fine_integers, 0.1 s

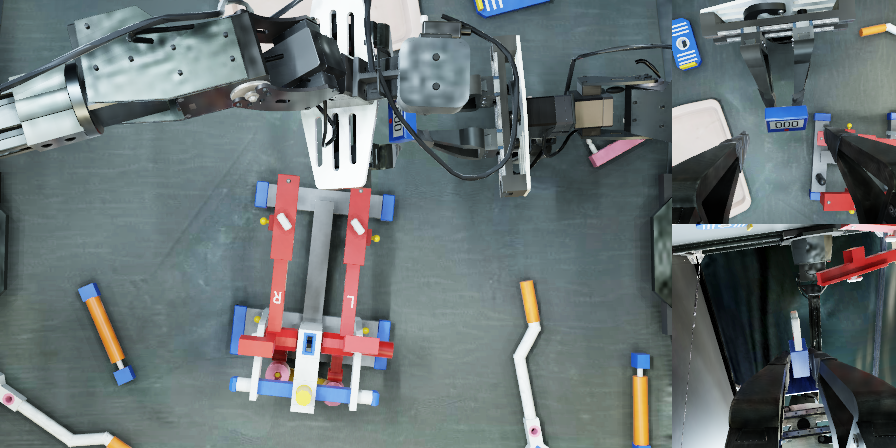R 126 -78 155, -6 98 -17, -99 -4 12, 12. L 127 -50 214, 0 -53 -85, -100 -2 1, 58. Camera 3 6 871, 3 -2 -100, 0 -100 2
12605,-7843,15515,-13150,13954,12440,1233,12676,-5035,21426,19243,-18915,5414,5838

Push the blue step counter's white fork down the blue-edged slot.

12605,-7844,15514,-13146,13934,12439,0,12675,-5750,19841,19309,-18933,5260,5918
